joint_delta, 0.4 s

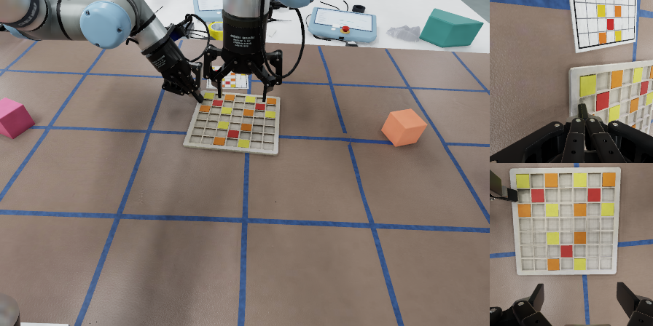R joints 114 -65 91 -118 -90 29, 524 13 131, 0 0 -100, -7 -100 0, 87. L joints -87 -130 -89 -54 58 8, 670 129 20, -4 -55 -84, -7 -83 55, 0. Camera 14 7 500, 67 -1 -75, 3 -100 3

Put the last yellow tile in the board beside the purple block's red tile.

R501499497505500501501 L502508501487502502501
